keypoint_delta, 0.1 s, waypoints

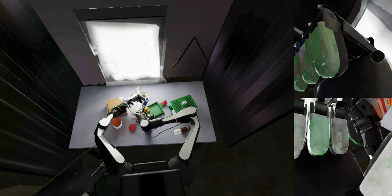R -86 1102 509, -39 92 -5, 44 14 -89, 70, tips 46 118 72, 47 24 77, 23 73 8, 36 71 -7, 49 71 -22. L -45 1136 616, 89 -34 -32, 38 13 92, 29, tips 28 -100 76, 28 -43 79, 18 -73 13, 35 -70 1, 50 -70 -13. Camera 1280, -2 86 51, 100 2 0

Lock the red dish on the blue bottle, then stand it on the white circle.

R488515494497500504504501493t500499500i500501500 L498501500489497473511505527t500500500
